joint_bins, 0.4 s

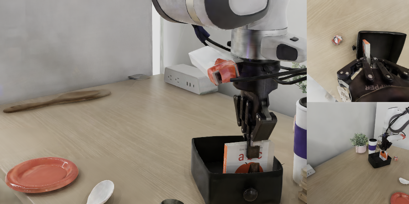R joints -7 37 0 -95 0 132 21, 682 -84 97, 0 0 -100, 48 88 0, 14. Camera 103 -537 426, 59 74 -32, 78 -62 0

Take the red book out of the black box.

128 110 128 133 128 105 128 1
